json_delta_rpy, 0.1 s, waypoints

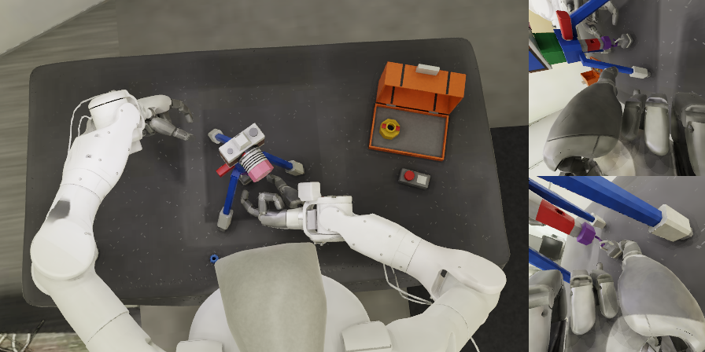R 421 9 72, 88 43 -21, 45 -89 5, 55, tips -53 -65 199, -51 -129 198, -23 -77 97, -4 -81 91, 15 -88 82. L 549 160 146, -41 -58 -70, 81 11 -57, 58, tips -50 65 200, -50 135 199, -21 75 100, -1 76 94, 18 83 84. Camera 75 26 1538, 24 -2 -97, -10 -100 0

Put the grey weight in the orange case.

{"right": {"position": {"x": 1.6, "y": 3.1, "z": -7.9}, "rotation": {"roll": 0.3, "pitch": 0.4, "yaw": 0.0}, "grip": 0.60, "thumb": {"thumb_x": 0.4, "thumb_y": -1.1, "thumb_z": -0.1}, "index": {"index_x": 0.1, "index_y": 0.3, "index_z": 0.0}}, "left": {"position": {"x": 0.7, "y": 0.0, "z": 0.3}, "rotation": {"roll": -0.4, "pitch": 0.2, "yaw": 0.5}, "thumb": {"thumb_x": 0.0, "thumb_y": -0.1, "thumb_z": 0.0}, "index": {"index_x": -0.2, "index_y": 0.4, "index_z": 0.0}}}
